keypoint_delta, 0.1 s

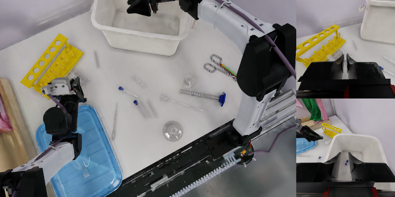R -61 526 421, -98 19 2, 3 3 100, 27. L -272 660 213, -6 11 99, 100 -1 6, 10. Camera 741, -1 98 21, 100 1 0

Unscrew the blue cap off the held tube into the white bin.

R500500500500500496500500505 L500515499489502498510502500
